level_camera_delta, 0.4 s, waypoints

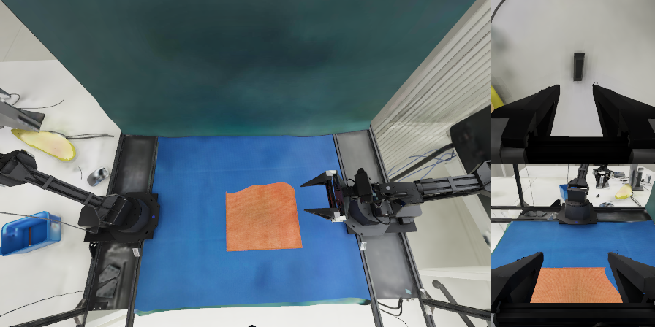R 179 673 177, -100 7 -4, -4 0 100, 69. L -905 878 322, 27 95 -17, -52 0 -86, 33. Camera 944, -2 92 40, 100 2 0

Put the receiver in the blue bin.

R500500500 L504504504500500500501
